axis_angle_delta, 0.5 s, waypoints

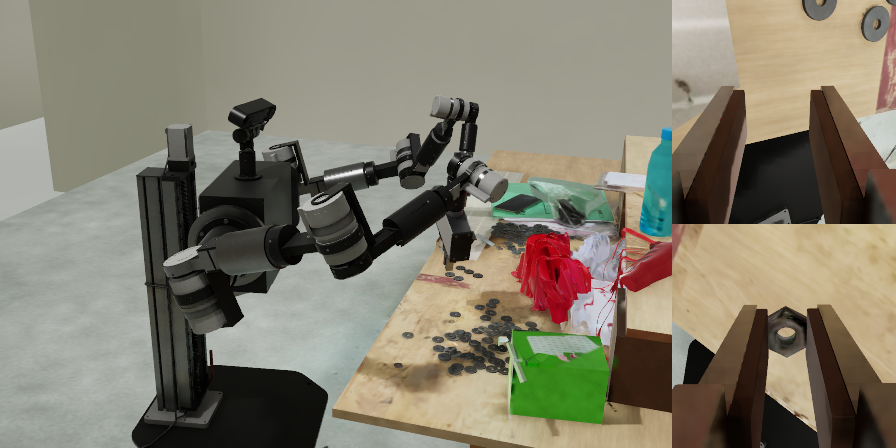R 595 -222 114, -3 41 -91, 27 -87 -40, 11. L 621 107 110, -7 -44 -89, -17 -88 45, 19. Base. Head -18 22. Camera 569 -1861 802, -13 93 -34, 99 14 0

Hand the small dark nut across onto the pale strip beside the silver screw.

right position: 2.7 6.1 9.2; rotation: 0.95 0.13 -0.28 29.9; gripper: 0.6
left position: 1.8 -7.6 9.3; rotation: -0.99 0.16 0.04 31.8; gripper: 1.9
base: 0.0 0.0 0.0
head: 0.1 0.0
